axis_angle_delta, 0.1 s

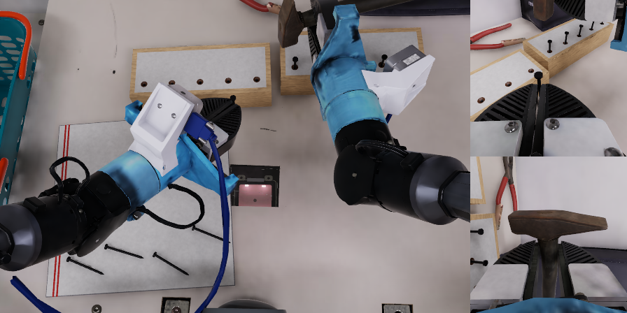R 412 -47 148, 96 18 -22, 23 -3 97, 20. L 308 66 90, 70 -57 -42, -63 -78 1, 2. Camera 1 -1 708, 37 8 -93, 4 -100 -7

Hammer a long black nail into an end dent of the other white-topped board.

right position: 0.0 0.0 0.0; gripper: 0.0
left position: 0.4 -0.4 0.9; rotation: -0.52 -0.81 -0.29 1.9; gripper: 0.0
